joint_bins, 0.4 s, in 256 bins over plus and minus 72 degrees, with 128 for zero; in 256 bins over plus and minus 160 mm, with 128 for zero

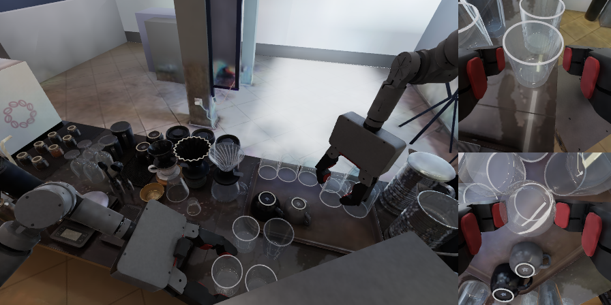R joints 41 62 80 79 -14 47 61, 474 -532 72, 0 -1 -100, -99 -17 0, 56. L joints -121 -92 141 -92 -66 83 50, 333 -80 52, -35 -69 -64, -90 44 1, 104. Torso joints 577. Base. Head -18 42. Camera 133 -18 702, 70 -23 -68, -31 -95 0

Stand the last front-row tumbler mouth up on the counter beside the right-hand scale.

129 128 128 128 128 128 128 118 124 131 124 125 123 133 127 255 128 128 128 128 128 128
